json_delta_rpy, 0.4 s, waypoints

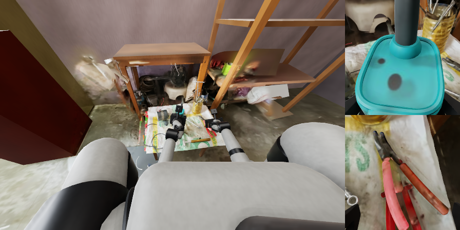R 591 -271 131, 74 -10 -67, 3 -98 18, 89. L 559 5 241, 91 -25 -34, -27 -96 1, 55. Base. Camera 64 60 755, 70 0 -72, 0 -100 0

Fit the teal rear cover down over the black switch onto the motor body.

{"right": {"grip": 1.00}, "left": {"position": {"x": 0.6, "y": 0.4, "z": -11.5}, "rotation": {"roll": 0.0, "pitch": -0.1, "yaw": 0.0}, "grip": 0.16}, "base": {"forward": -0.1, "left": 0.0, "turn_left": 0.0}}
